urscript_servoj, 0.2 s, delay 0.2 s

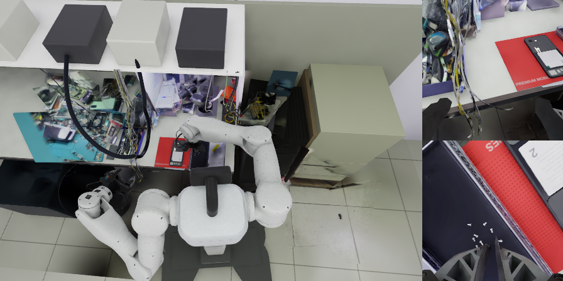R joints -15 -85 -6 -72 -7 23 77, 409 81 51, 1 3 -100, 72 70 2, 10. L joints 122 -79 -153 -120 2 29 -82, 260 410 154, 76 -30 -58, -38 -92 -2, 82. Camera -175 -7 1257, 47 0 -88, -5 -100 -2
servoj([-0.2564, -1.4815, -0.1027, -1.2526, -0.1248, 0.3948, 1.3352]) # right
rq_move(224) # right
servoj([2.1344, -1.3789, -2.6653, -2.0984, 0.0290, 0.4993, -1.4326]) # left
rq_move(0) # left

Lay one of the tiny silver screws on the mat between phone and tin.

servoj([-0.2086, -1.5267, -0.1823, -1.1883, -0.0346, 0.3661, 1.3049]) # right
rq_move(227) # right
